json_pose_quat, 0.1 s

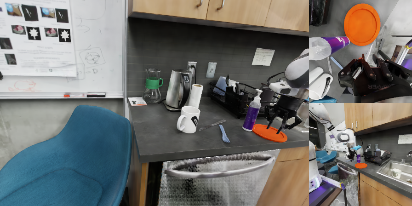R 311 -231 75, 10 1 -100, -99 -8 -10, 37. Camera 105 572 410, 75 -54 -38, -55 -83 8
{"arm": {"position": [0.311, -0.231, 0.075], "rotation": [0.039, -0.733, 0.679, -0.031], "gripper": 0.037}}

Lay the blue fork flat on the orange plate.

{"arm": {"position": [0.308, -0.191, 0.082], "rotation": [0.028, -0.744, 0.667, -0.027], "gripper": 0.038}}
